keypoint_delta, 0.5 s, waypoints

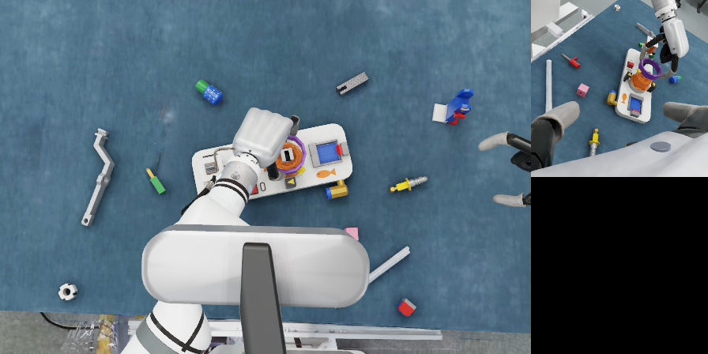R 348 830 134, -86 49 -14, -35 -38 86, 77, tips -4 77 141, -13 143 153, -14 79 81, -30 80 71, -46 83 61. L 38 997 197, 50 85 -16, 27 2 96, 70, tips 3 76 138, 18 140 150, 18 80 82, 34 81 71, 54 79 71. Camera 1120, 0 99 15, 100 0 0

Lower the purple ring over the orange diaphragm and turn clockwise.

R500500500502502495498498505t500501500i500500500l500500500 L502510499484501462506504549t500500500i500500500
